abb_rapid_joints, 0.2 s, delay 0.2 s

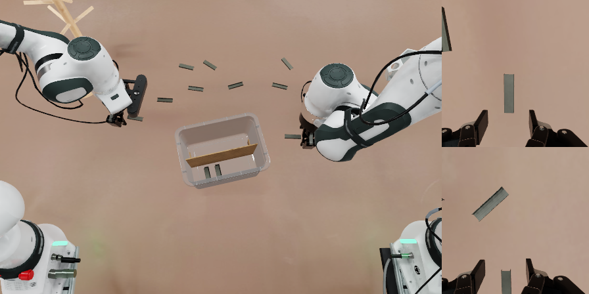R joints 35 18 5 -146 -9 165 143, 334 -226 15, -1 0 -100, -100 7 1, 56. L joints -144 -33 127 -141 59 150 35, 414 335 14, 0 0 -100, -98 19 0, 56. Camera -93 20 1037, 36 1 -93, -1 -100 -1
T_ROB_R: MoveAbsJ [34.8,17.8,5.3,-146.1,-8.7,165.0,143.2], vmax, fine, tool0;
T_ROB_R: g_MoveTo 55.5;
T_ROB_L: MoveAbsJ [-144.0,-32.8,126.8,-140.7,58.8,149.6,34.7], vmax, fine, tool0;
T_ROB_L: g_MoveTo 55.9;

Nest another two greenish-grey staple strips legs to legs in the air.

T_ROB_R: MoveAbsJ [34.8,17.3,5.3,-146.5,-8.7,165.0,143.2], vmax, fine, tool0;
T_ROB_R: g_MoveTo 56.1;
T_ROB_L: MoveAbsJ [-144.1,-32.4,126.9,-141.0,58.8,149.7,34.6], vmax, fine, tool0;
T_ROB_L: g_MoveTo 55.7;
